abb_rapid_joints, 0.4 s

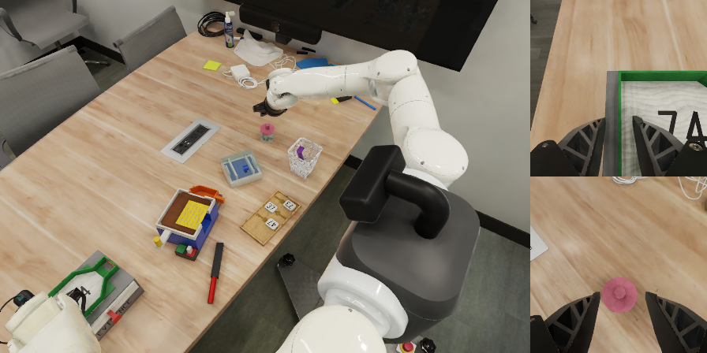R joints 6 -27 -27 -79 141 14 -52, 536 -476 150, 43 -36 -83, -64 -77 0, 41. L joints -3 -31 29 -71 -110 30 10, 581 408 120, 56 0 -83, 0 -100 0, 26. Camera 31 322 956, 34 -52 -78, -83 -56 1
T_ROB_R: MoveAbsJ [6.0,-27.5,-26.7,-79.1,140.7,14.5,-52.3], vmax, fine, tool0;
T_ROB_R: g_MoveTo 41.0;
T_ROB_L: MoveAbsJ [-2.5,-31.0,28.7,-70.6,-109.6,29.9,10.5], vmax, fine, tool0;
T_ROB_L: g_MoveTo 25.8;

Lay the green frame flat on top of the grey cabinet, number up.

T_ROB_R: g_MoveTo 42.0;
T_ROB_L: MoveAbsJ [-10.3,-22.8,27.4,-81.8,-110.0,36.6,16.2], vmax, fine, tool0;
T_ROB_L: g_MoveTo 26.4;
